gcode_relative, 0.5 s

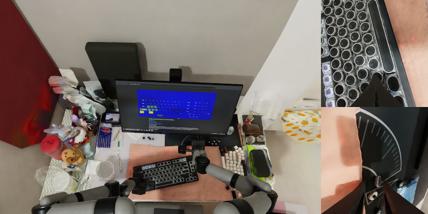R 471 -146 22, 62 0 -78, 78 1 62, 24. L 247 114 47, 22 -58 -79, -96 1 -27, 0. Camera 33 25 1241, 49 3 -87, 4 -100 -2

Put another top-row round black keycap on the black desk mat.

T1 G91 G1 X-60.0 Y61.5 Z39.1 A-1.1 B22.4 C7.3 S23.5
T2 G91 G1 X0.0 Y-0.4 Z0.0
